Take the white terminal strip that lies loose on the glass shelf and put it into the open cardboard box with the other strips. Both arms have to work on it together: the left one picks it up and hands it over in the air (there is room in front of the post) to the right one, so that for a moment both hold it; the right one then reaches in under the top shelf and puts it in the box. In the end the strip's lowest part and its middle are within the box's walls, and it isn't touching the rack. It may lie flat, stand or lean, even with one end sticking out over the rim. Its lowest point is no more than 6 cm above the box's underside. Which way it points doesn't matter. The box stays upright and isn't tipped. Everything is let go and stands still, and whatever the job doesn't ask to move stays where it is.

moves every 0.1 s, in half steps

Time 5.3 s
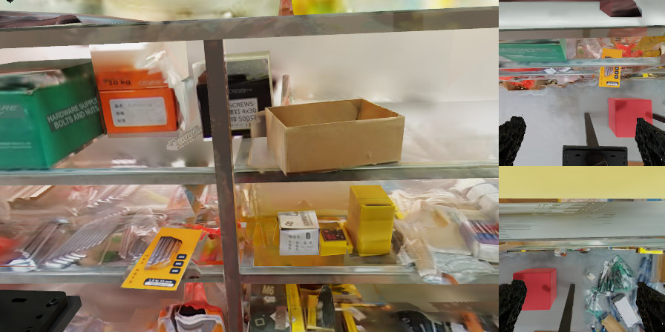C521 R603490369506588547600498491094 L421491364502587550600502492094

R485500504508502501472 L510512528519500498461
R472500507517504502472 L518522558537502499461
R448504503527502504485 L542554572555506495480
R433494499535502505500 L556564581568510492500
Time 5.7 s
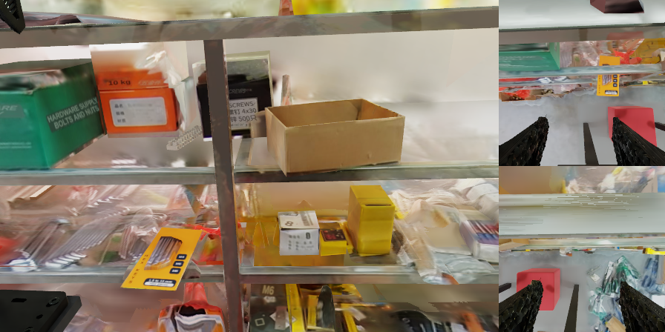C521 R597494368503587548600501492066 L425502368505581558599501489056

R426492497541500506500 L568574576573512488500
R426492500543500509500 L569570578577512488500
R429498500541502510500 L572562581578512486500
R430498502543502512500 L571554579580512485500
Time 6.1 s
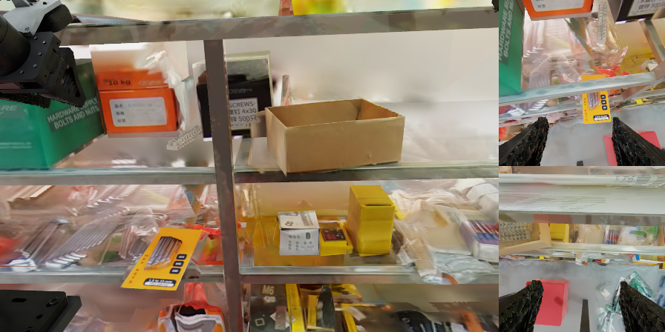C521 R583499364497580560600505499066 L438526373518564574597499477056

R433498502545502515500 L564528590573510486500
R436496503546502517500 L557506595568508487500
R437494501549502520500 L547486598557506488500
R437492501550500521500 L540482593548504490500
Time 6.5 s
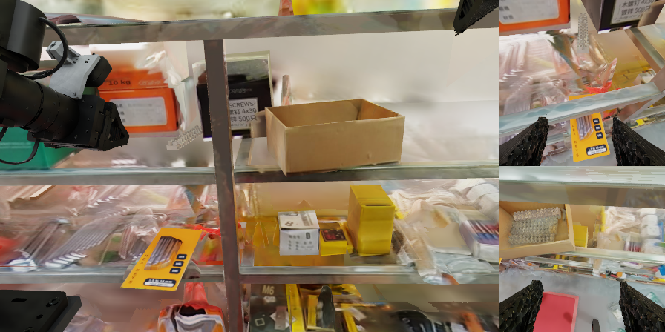C521 R570505360488569571599510507066 L448540382526550582595500469056

R439492500550502524500 L535470592545502490500
R440490499550502527500 L533462594544504488500
R440488499549500530500 L535464602543504489500
R443488496547500534500 L538466613540504489500
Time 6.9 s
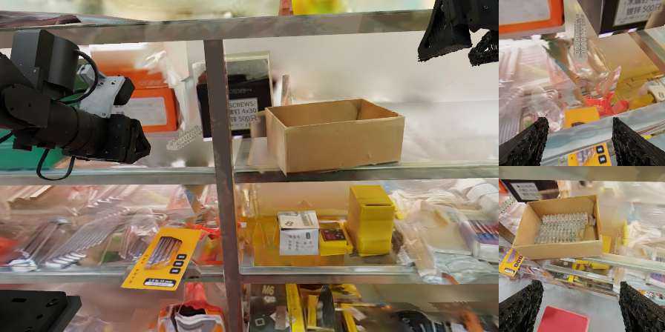C521 R558512356475555580597515519066 L452549393528548583595500468056

R454488493538498529500 L535476605531504494500
R461488493530496525500 L534470601525504493500
R480482501519500518500 L524456573523504494500
R491482502512502511500 L518462545518504496500
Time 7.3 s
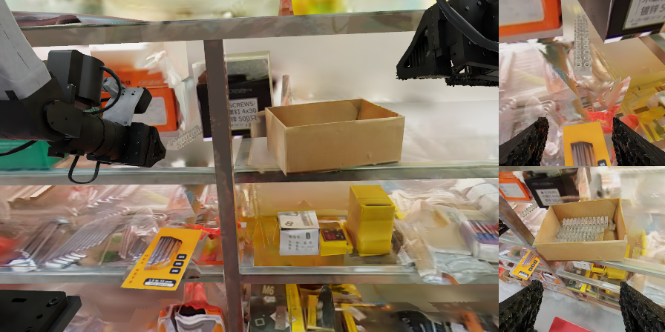C521 R552516353467545583594519527066 L454553404529546584595500468056

R499474506509504511500 L513466523515504496500
R499476506509504511500 L513470520513504497500
R499476506509504511500 L513470520513504497500
R499476506509504511500 L512472518512504498500
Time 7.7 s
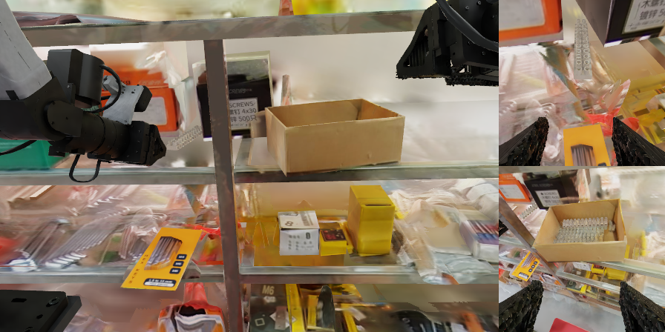C521 R552516353467545583594519527066 L455552404529545585595500468056

R499476506507504509500 L512474518510504497500
R499476506507504509500 L512474518510504497500
R498480504507502509500 L511476517510504497500
R498482501505502506500 L510482513509504498500
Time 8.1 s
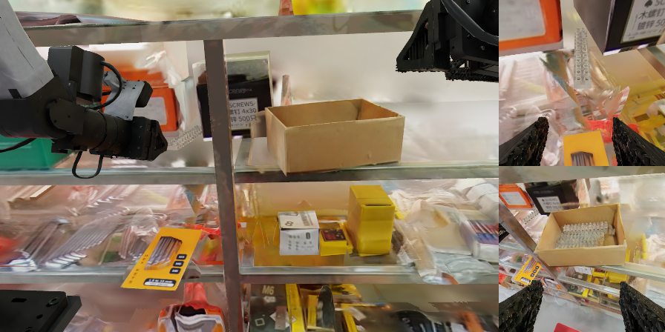C521 R552514354467542585594522526066 L455550406530541586594500467056

R498490501 L507490505
L504496502
hold
hold
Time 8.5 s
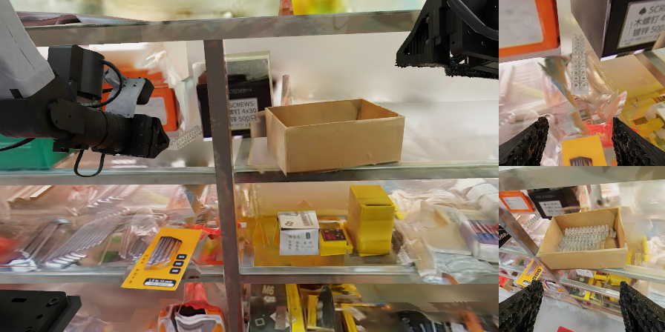C521 R552513354467540585594523526066 L456549407531540586594500466056

hold
hold
L502500516500496500500
L505500532503494500500
L511508553503492500500
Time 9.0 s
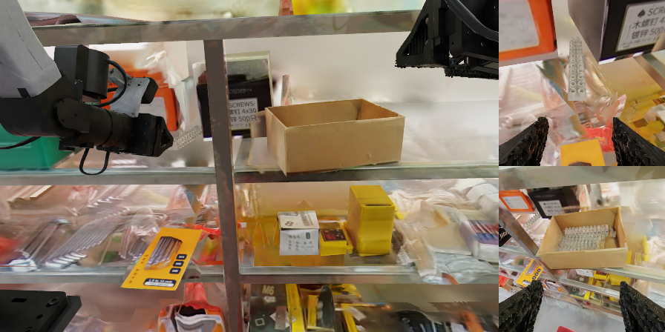C521 R552513354467541585594522526066 L458549410532539586594500465056

L511516563502488499500
L511520568502486499500
L509518569502484499500
L505514557502486499500
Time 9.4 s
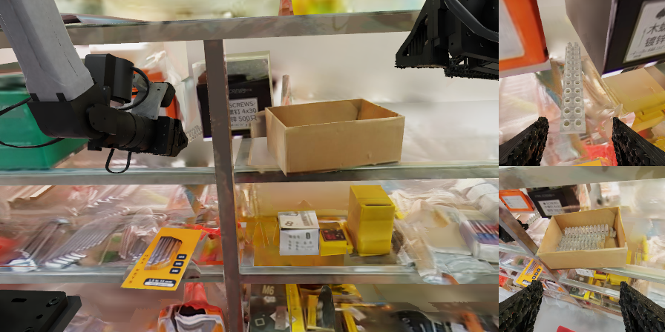C521 R552513354467541585594522526066 L462553420531539586594501466056

L503512546500486500500
L494508525499488498500
L492506512499490498500
L487508503497490500500
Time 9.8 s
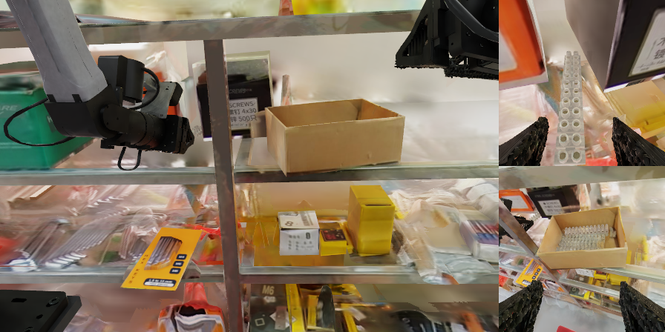C521 R552513354467541585594522526066 L464553424531538587594501466056

L486508501497490500500
L486508501497490500500
L486508501497490500500
L487508500497492500500
L492506499497494500500
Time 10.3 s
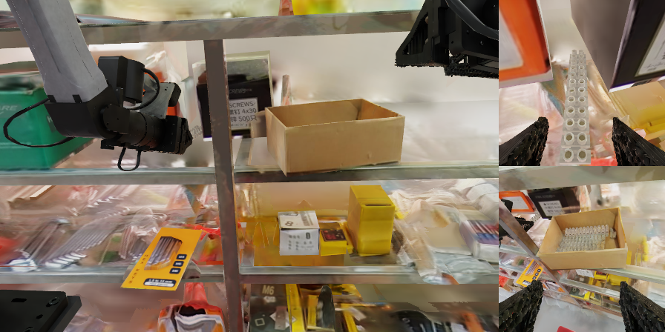C521 R552513354467541585594523526066 L463553425528539588595501470056

L496504498
L498504497
L500504497
L500504497
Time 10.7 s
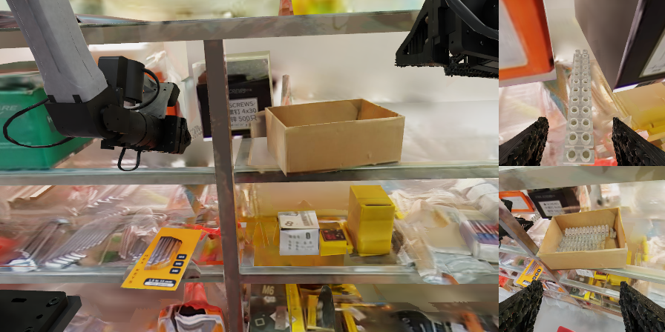C521 R552513354467541585594522526066 L462553425526539588596501471056

L500504497
L500504497
L500504497
L500504497
L500504497
L500504497
L500504497
L500504497
L500504497
L500504497
L500504497
L500504497
L500504497
L500504497
hold
L500508500497500500460
L501512502497500500460
L501510502498500501463
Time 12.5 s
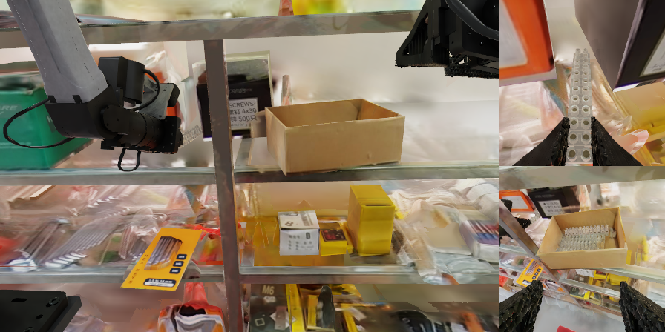C521 R552513354467541585594522526066 L462554425526539588596501471021

L501510502500500500479
L501508502500500500480
L501508502498500501480
R490496500501498507500 L494502479
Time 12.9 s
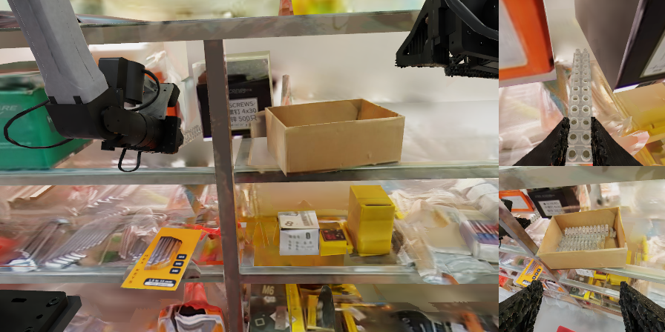C521 R552513354467541585594522526066 L462554425526538589596501471021

R480492503501498514500 L489496460
R467494503502496522500 L478488428496502501490
R453494504501494527500 L470478401493502501490
R447498504501494530500 L468476385490502503490
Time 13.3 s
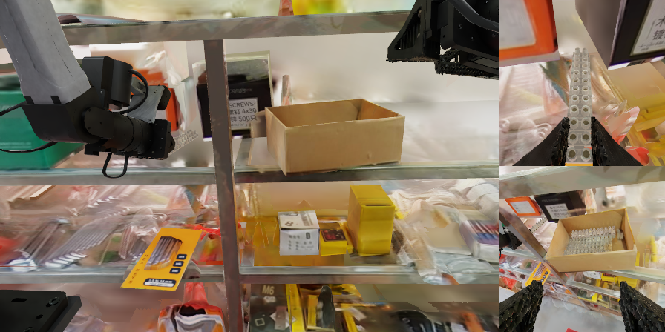C521 R548512354463539585592529527066 L459553414526541587596501471021

R446506502500494528500 L470474381488506502490
R447508501500494528500 L477482371484516502490
R450506501500494528500 L483492363478528502490
R453504502500494528500 L491496372480534503490
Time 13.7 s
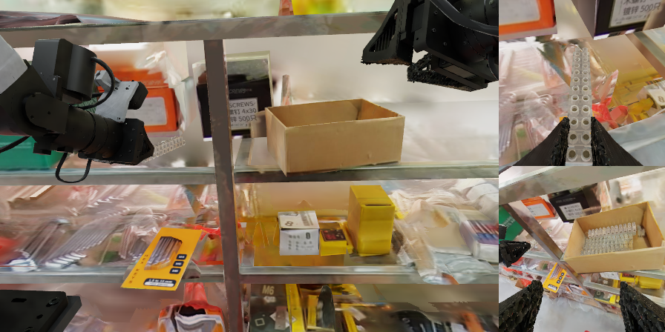C521 R541513354457536583588538529066 L455549394531547583594499465021

R453504502500494528500 L496502383480536503490
R450504499498494530500 L504510392477538503490
R449504497498492530500 L506516395477540503490
R449502494499492531500 L513516390477546500490
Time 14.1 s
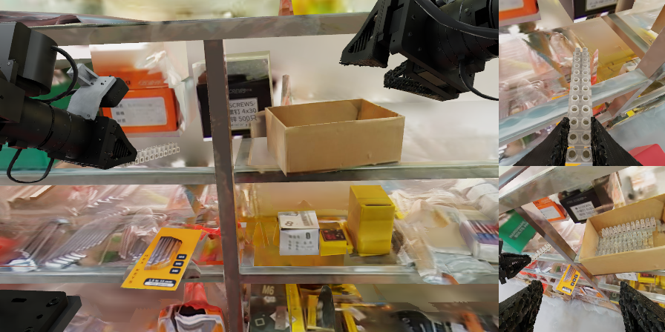C521 R535514354452533581583547530066 L453547381541552575588498453021

R452502494499494531500 L520512387479552499490
R451500493499492531500 L537494379488564494490
R452500494499492531500 L550476376497574487490
R454498493498492530500 L566446399515578480490
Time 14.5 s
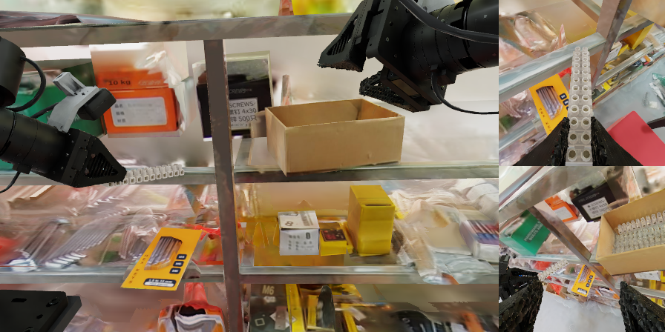C521 R528515354446528579576556532066 L454548366557556560575494434021

R454498490498492530500 L576424422531578475490
R454496488499492531500 L583410450542574469490
R457500488498492530500 L583404470548570467490
R460498488498492532500 L589398483551568465490
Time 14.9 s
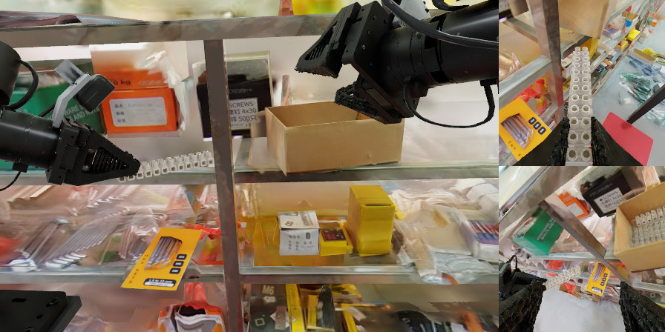C521 R522517352441525577570564533066 L465542358580542543549494413021

R462494487498492532500 L592394494554566465490
R463496486496492531500 L592388501557566462490
R462496484498492530500 L592384504556564461490
R470502485497492522500 L579398506544554465490
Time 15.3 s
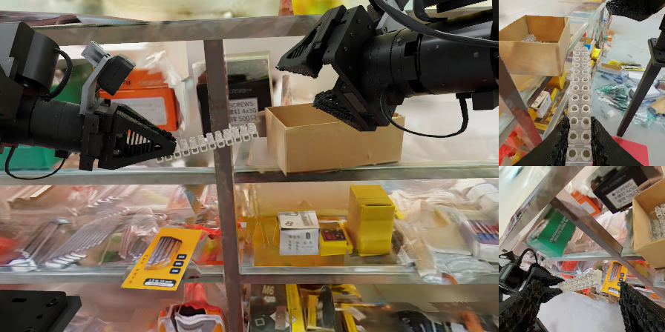C521 R516517351437520575562572533066 L479535357595526520520502402021

R477510487497492515500 L565408507535544470490
R490510490497494510500 L539428507524528479490
R495514491499496506500 L520448502517516486490
R498512491 L507460499513510490490
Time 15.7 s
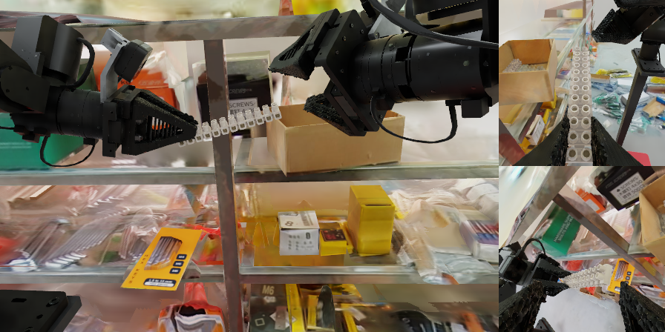C521 R514518351435519574559574533066 L484531358598519510509506401021

R500512490 L505466496509508493490
R501510492 L505466496509508493490
R501510492 L505466496509508493490
R501510492 L505466496509508493490
R501510492 L505466496509508493490
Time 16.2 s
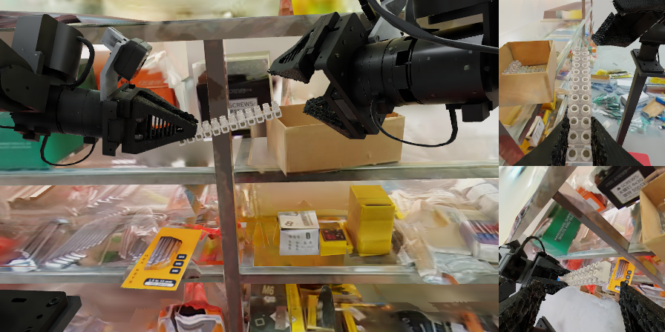C521 R514518350435519574559574533066 L485530358598518509508506401021

R501508494 L503468498509506493490
L503476498508504494490
L502484499505504496490
L500492500
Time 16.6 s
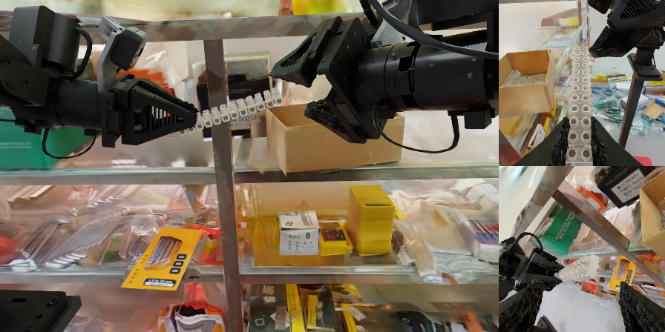C521 R514519350435517574557575533066 L485526358599515507506509401021

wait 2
L498506501
L498506501
L498506501
L498506501
L500506500
L500506500
L500504500
L498504501
L500506500
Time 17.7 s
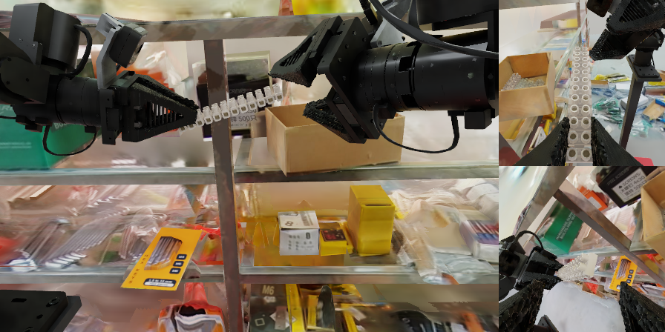C521 R514519350434517573557575534066 L485526358599514506505510401021

L500504500
L500504500
L498504501
L498504501
hold
